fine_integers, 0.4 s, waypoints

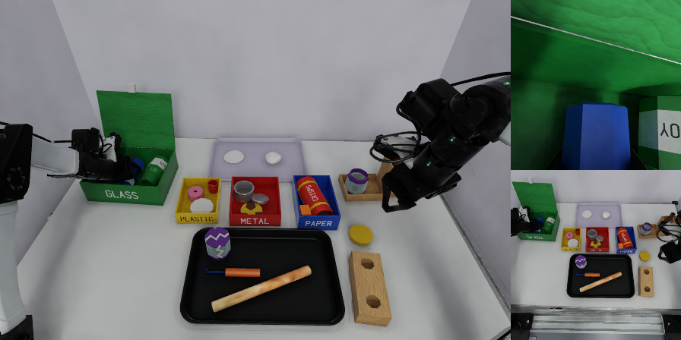R 251 -269 241, 23 12 -97, -46 89 0, 66. L 552 382 33, 68 -30 -67, -5 -93 36, 44. Camera -169 5 677, 75 0 -66, 1 -100 1
25074,-26870,24127,-6778,28064,857,6641,55240,38156,3307,25768,1201,10303,4400

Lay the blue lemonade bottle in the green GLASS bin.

25066,-26847,24118,-6791,28065,859,6744,55742,38542,3513,25840,1171,10513,0
